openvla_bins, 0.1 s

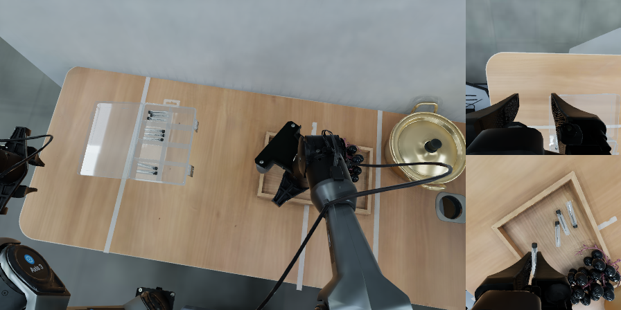R 137 54 695, 1 25 97, 67 -72 18, 8. L -418 44 658, -2 24 97, 12 -96 24, 49. Camera 750, 0 -27 -96

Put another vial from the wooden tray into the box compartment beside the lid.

117 127 127 129 126 122 5 128 128 128 128 128 128 129
